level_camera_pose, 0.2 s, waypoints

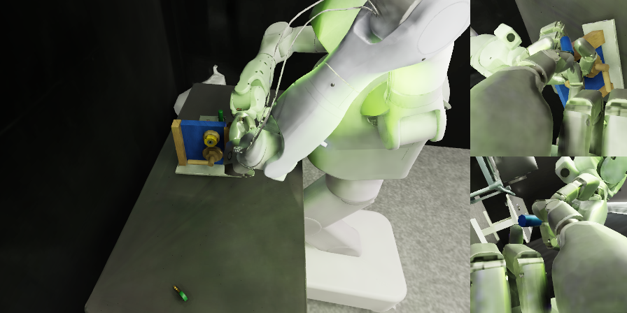R 58 559 561, 49 -7 -87, 40 -87 29, 25, tips -50 -74 198, -47 -106 197, -29 -73 101, -9 -76 96, 11 -84 87. L 43 541 540, 39 72 58, -89 45 4, 0, tips -37 92 188, -40 100 188, -23 80 98, -2 81 92, 15 86 84. Camera 826, 0 72 70, 100 0 0
R514640390549493413540413529025t500500500i500500500m500500500r500500500l500500500 L511635385539572558411545504000t500500500i500500500m500500500r500500500l500500500

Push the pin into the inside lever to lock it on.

R515640390549494413541413529012t502496498i502504498 L511635385539571558411545504000
